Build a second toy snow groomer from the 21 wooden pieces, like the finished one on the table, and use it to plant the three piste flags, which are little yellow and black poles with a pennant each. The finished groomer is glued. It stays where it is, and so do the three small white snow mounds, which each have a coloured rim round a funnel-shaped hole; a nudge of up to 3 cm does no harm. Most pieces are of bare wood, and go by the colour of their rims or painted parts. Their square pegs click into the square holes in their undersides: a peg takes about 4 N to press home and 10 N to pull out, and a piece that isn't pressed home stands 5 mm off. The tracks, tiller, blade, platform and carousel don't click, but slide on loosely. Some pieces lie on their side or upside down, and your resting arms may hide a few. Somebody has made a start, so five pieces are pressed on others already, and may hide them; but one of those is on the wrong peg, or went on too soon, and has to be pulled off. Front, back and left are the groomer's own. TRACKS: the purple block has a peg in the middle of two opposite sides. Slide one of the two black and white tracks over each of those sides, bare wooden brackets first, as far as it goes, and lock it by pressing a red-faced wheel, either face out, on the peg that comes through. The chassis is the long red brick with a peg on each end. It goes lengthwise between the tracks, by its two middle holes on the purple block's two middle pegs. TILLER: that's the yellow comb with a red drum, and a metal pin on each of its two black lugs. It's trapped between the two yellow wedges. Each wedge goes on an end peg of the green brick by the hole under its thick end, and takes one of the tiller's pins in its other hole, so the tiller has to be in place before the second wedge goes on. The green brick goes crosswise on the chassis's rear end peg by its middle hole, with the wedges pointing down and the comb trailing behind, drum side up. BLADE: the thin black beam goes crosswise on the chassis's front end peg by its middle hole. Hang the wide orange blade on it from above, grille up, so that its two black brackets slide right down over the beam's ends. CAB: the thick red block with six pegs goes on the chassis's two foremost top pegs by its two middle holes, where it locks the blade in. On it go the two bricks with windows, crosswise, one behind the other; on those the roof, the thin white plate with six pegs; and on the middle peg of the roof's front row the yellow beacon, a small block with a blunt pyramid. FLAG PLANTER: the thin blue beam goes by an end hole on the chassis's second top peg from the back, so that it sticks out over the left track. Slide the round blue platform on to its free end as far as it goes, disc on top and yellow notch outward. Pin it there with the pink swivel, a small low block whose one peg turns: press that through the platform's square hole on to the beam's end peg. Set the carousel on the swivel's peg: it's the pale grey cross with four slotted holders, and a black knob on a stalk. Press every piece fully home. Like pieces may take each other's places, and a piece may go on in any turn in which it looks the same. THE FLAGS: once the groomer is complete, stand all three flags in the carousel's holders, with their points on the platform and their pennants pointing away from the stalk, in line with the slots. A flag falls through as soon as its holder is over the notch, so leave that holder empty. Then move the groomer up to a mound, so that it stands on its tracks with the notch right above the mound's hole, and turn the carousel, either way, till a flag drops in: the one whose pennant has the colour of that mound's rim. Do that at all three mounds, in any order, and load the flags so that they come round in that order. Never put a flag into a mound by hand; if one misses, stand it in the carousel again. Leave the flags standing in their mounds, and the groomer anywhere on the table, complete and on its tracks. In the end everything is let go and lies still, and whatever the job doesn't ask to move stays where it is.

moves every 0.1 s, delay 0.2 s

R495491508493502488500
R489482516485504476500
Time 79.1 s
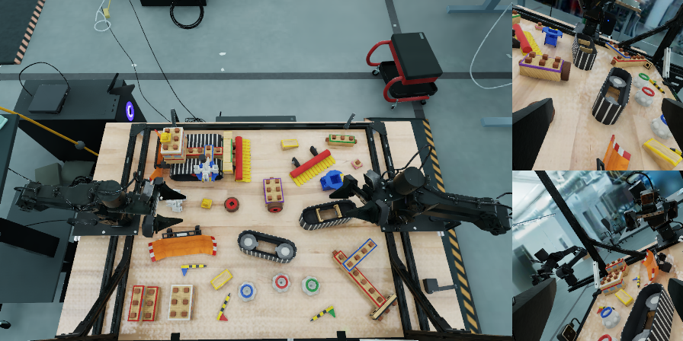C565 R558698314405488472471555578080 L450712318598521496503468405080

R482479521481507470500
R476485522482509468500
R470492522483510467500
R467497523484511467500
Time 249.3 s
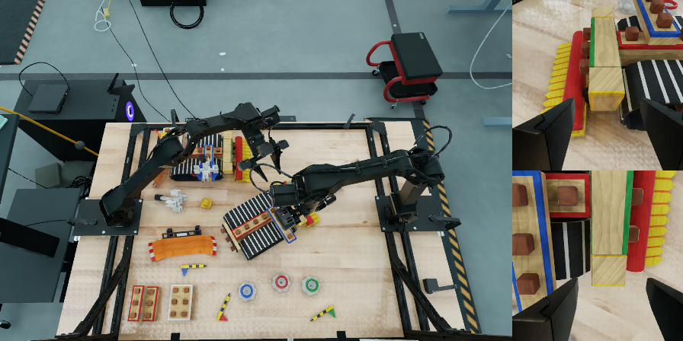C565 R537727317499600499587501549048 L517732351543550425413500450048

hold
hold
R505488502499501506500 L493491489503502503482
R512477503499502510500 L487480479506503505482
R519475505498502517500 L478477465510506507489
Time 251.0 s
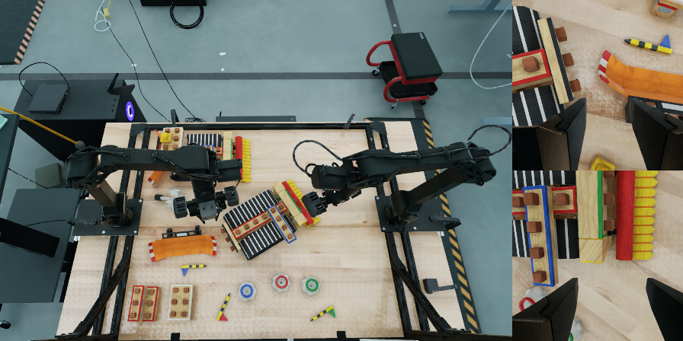C565 R548714320470595497584528546048 L465720310503592460403493477032

L440521502517507501500
L450523507515506500500
L460524508513505499500
L474522507509503499500
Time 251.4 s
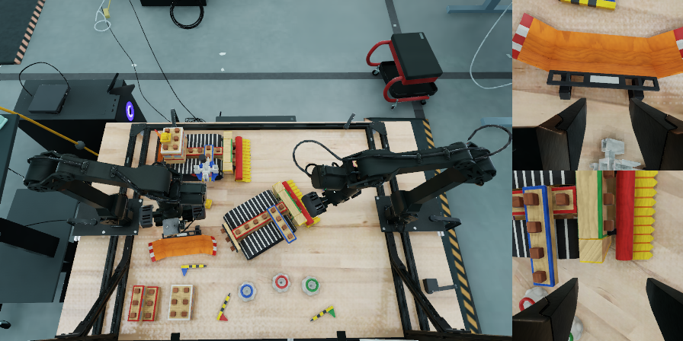C565 R548714320470595497584528545048 L439728310498599485401496486032

L482521505506503499500
L492512502
L497504501
hold
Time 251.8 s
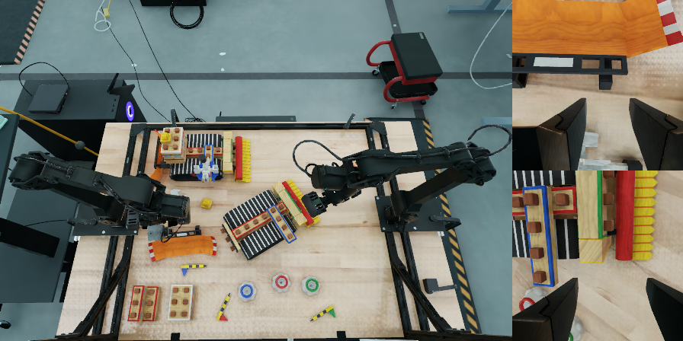C565 R548714320470595497584528545048 L431735312499600494401498489032

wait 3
L501511500
L501522498500500499500
L500528498
L500527499
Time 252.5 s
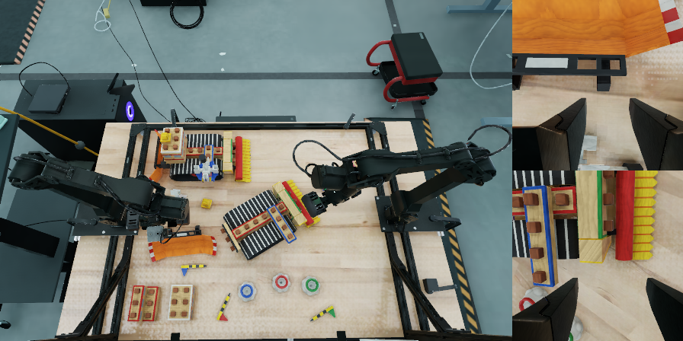C565 R548714320470595497584528545048 L431738312500600494401499490032

L500522499
L500519499
L500514499
L500510500
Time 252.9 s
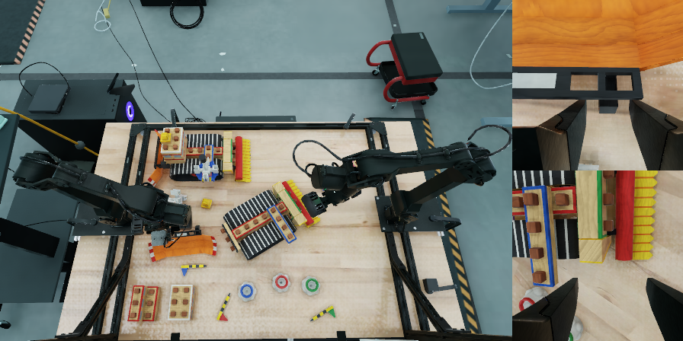C565 R548714320470595497584528545048 L431749311500600494400500490032

L500505500
L500502500
L500501500500501500468
L500500500500501500468
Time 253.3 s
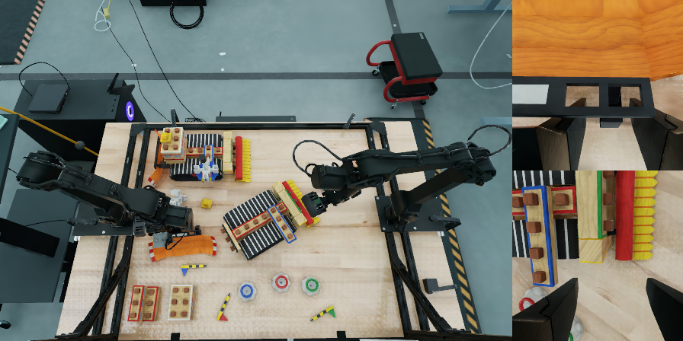C565 R548714320470595497584528545048 L431752311501600494400500490032

L500500500500500500481
L500500500500500500489
L500500500500500500489
L500500500500500500489
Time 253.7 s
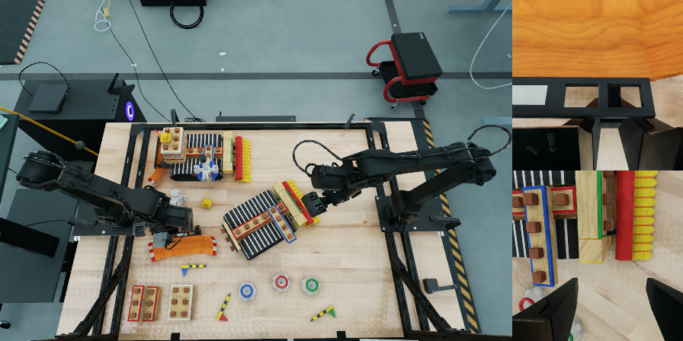C565 R548714320470595497585528545048 L431752311501600494400500491012

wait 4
L500493500
L500485500
L501473500500498500490
L500466500500497500490
L498459498500484500490
L497454497500472501490
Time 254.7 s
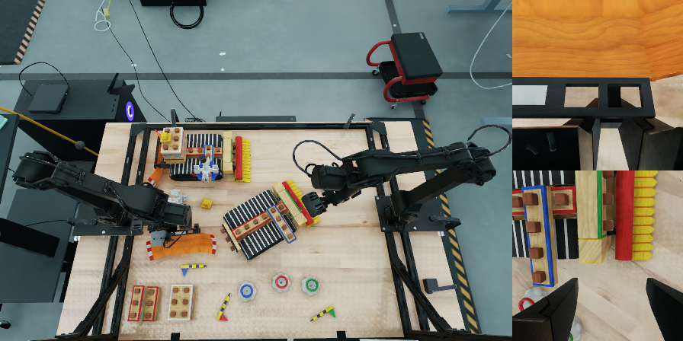C565 R548714320470595497585528545048 L431744311500600494401500489012

L496460495501463502490
L496469495501461502490
L497478495501461501490
L498482496501460501490
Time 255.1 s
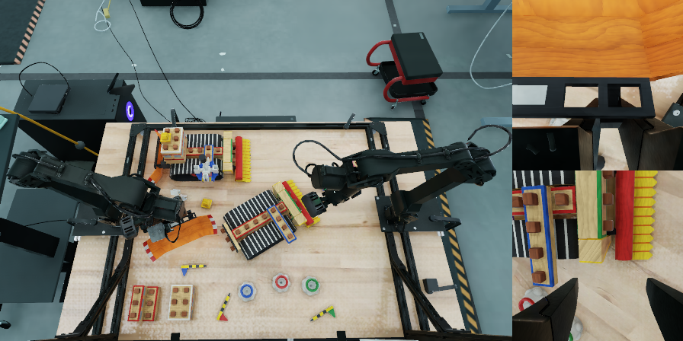C565 R548714320470595497585528545048 L429727309500600496416498446012

L500487494501460501490
L502489494501460500490
L503494493502461500490
L504497493502461500490
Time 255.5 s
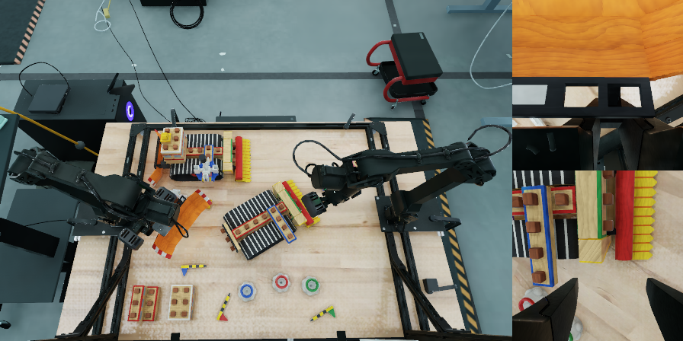C565 R548714320470595497585528545048 L429722308501600498451499413012

L506501492501460500490
L507503491501460499490
L508507490501460499490
L509510489501460499490
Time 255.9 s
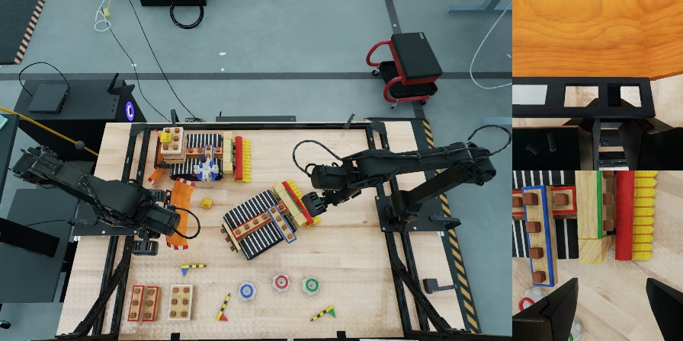C565 R548714320470595497585528545048 L431721305501600502503502400012

L511515488501461498490
L511518487502461498490
L512526487501460498490
L512531485501460498490
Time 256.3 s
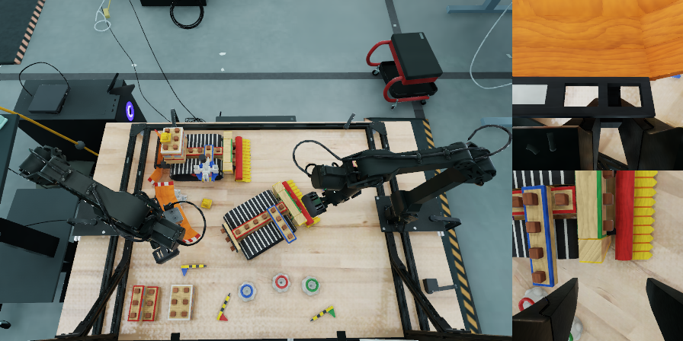C565 R548714320470595497585528545048 L434726300501600505555503417012

L511538487501466497490
L509541488501471497490
L505536493501482499490
L502529497500491500490
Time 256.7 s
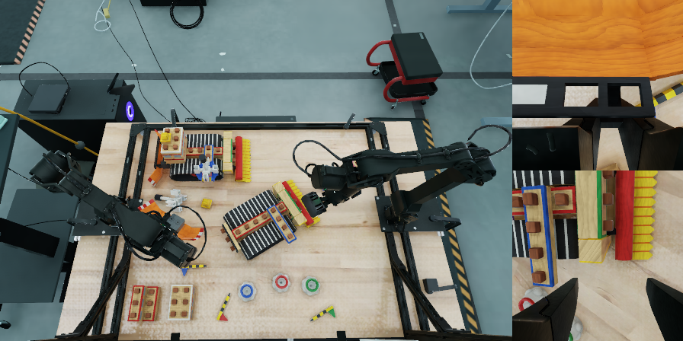C565 R548714320470595497585528545048 L439741295501600508591502458012

L502516499
L501505499
hold
hold
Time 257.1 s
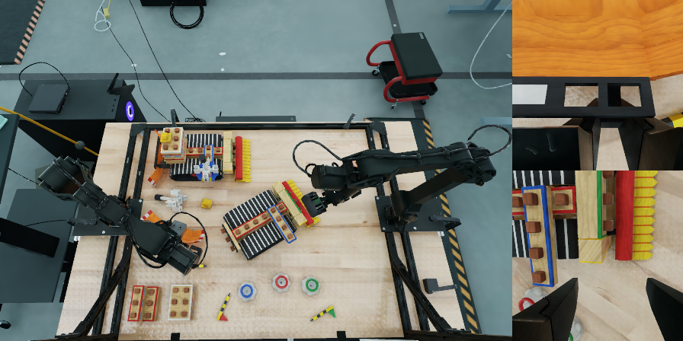C565 R548714320470595497585528545048 L440749293502600508594501466012

hold
hold
hold
L500504500
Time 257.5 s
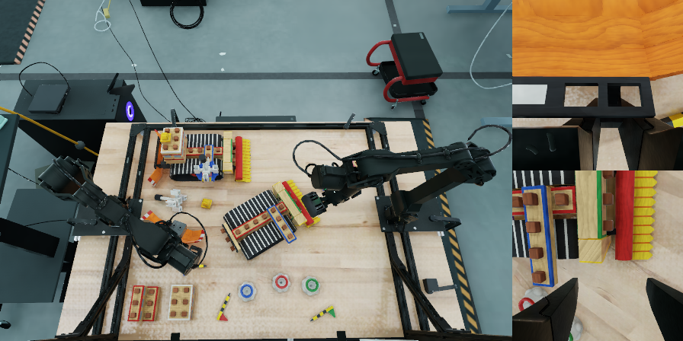C565 R548714320470595497585528545048 L440749294501600508594502466012

L500508500
L499509500
L500508500501500500490
L500504501
hold
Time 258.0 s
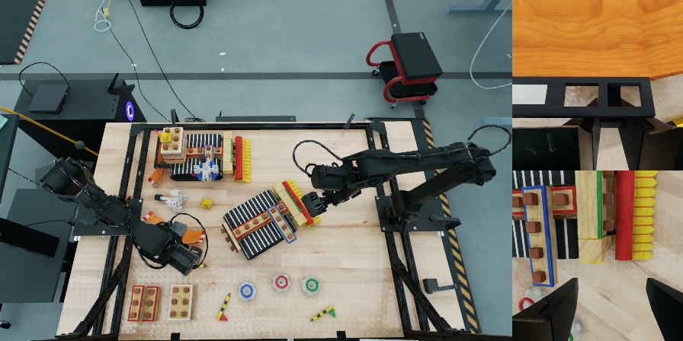C565 R548714320470595497585528545049 L440751294501600508594502466012

hold
hold
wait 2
L500501500500500500518
L500501500500500500518
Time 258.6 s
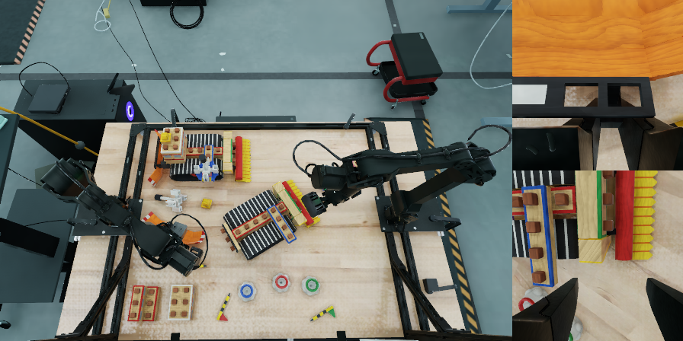C565 R548714320470595497585528545049 L440752293501600509594502466012

L499501500501500500515
hold
hold
hold
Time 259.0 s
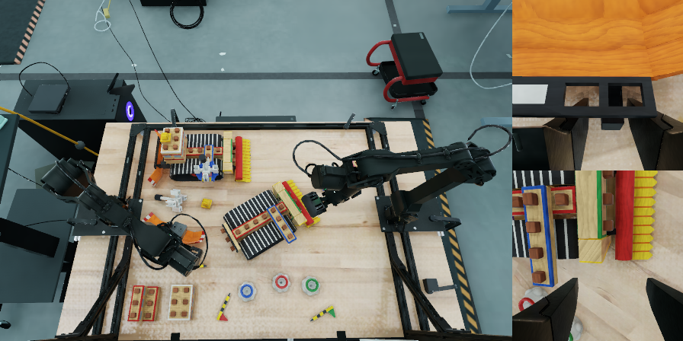C565 R548714320470595497585528545049 L439752294501600509594502466028

hold
L500492500
L500484499
L500473498
L500466497
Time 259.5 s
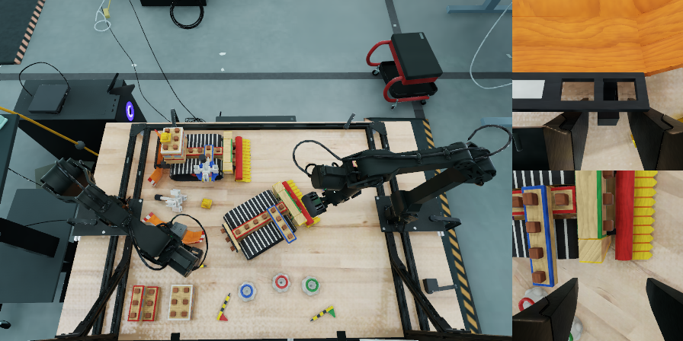C565 R548714320470595497585528545049 L440750293502600509594501466028

L500478497
L500493499
hold
hold
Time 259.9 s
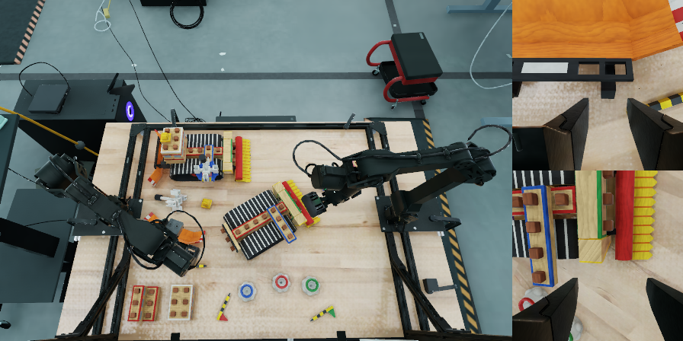C565 R548714320470595497585528545049 L439741293502600509594502466028

hold
L492493500505511502494
L485486500511523503494
L481488500516531504500
L481494501517533504500
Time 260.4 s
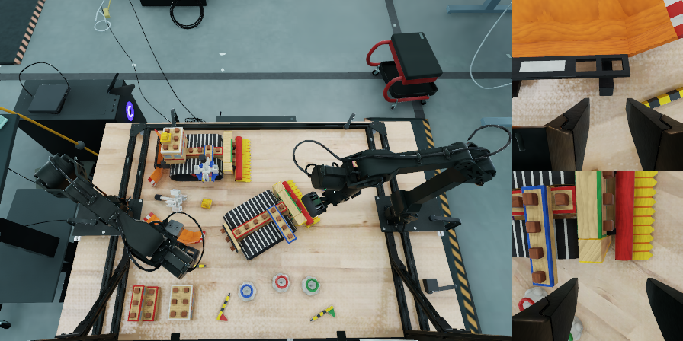C565 R548714320470595497585528545049 L438739292502599513591504458025

L483497501517534505500
L485497502518535505500
L487495502518535504500
L489494501518534504500
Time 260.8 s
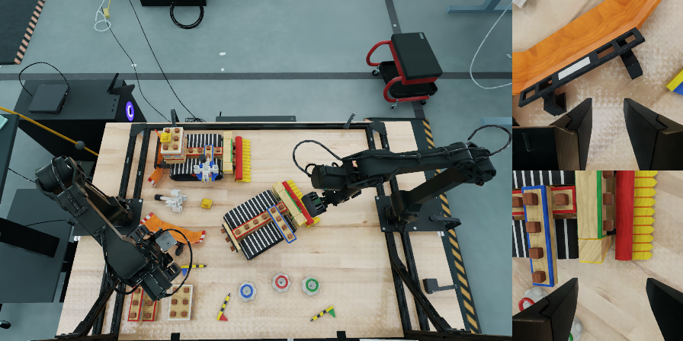C565 R548714320470595497585528545049 L430736293508593537557526422023

L491493501518534504500
L492492500519534504500
L495492499519534503500
L496492499520533503500
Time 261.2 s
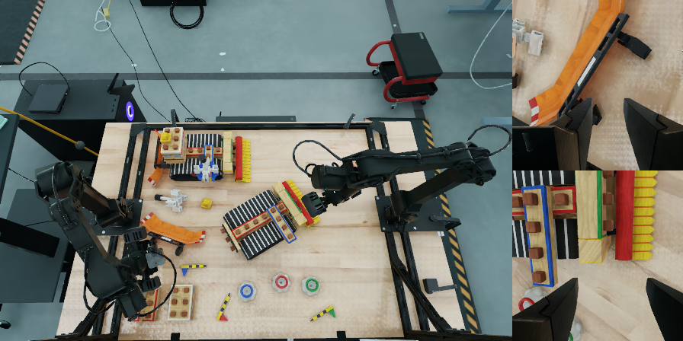C565 R548714320470595497585528545049 L426734293523584550520546413023

L501496501517529502500
L505501504516526502500
L504502504509514501500
L502500501503505501500
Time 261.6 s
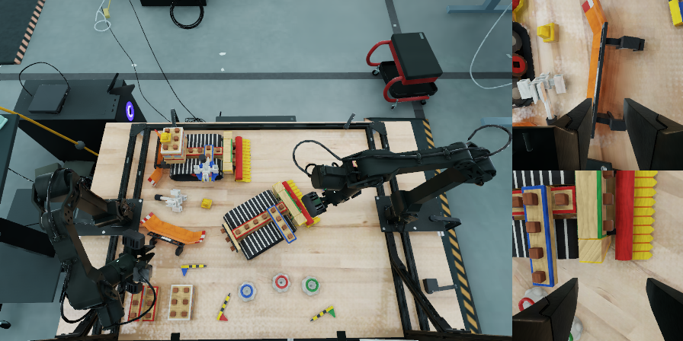C565 R548714320470595497585528545049 L426732293545570555479568430023

hold
hold
hold
hold
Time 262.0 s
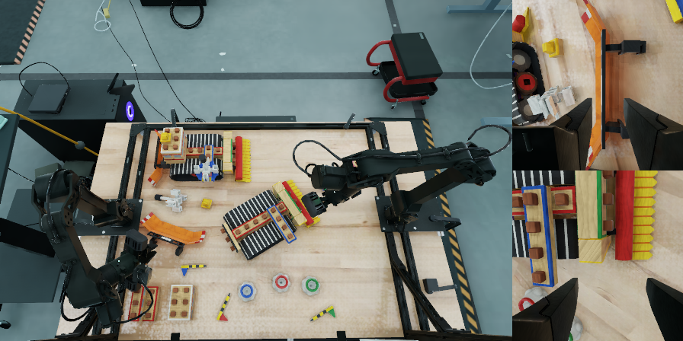C565 R548714320470595497585528545049 L426732294547569555475570433023

L505508507
L510516514500499500500
L512520517
L512519516
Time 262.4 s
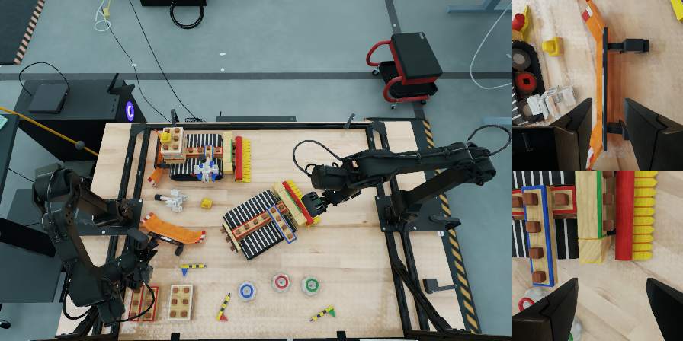C565 R548714320470595497585528545049 L427734295547569555476570433023

L510516515
L509513512
L507509508
L505507506
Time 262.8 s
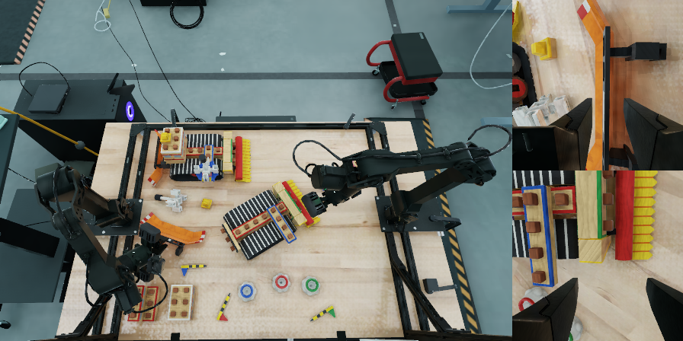C565 R548714320470595497585528545049 L432742301547569555476570433023

L503503503
hold
L500500500501500500477
L500500500501500500477
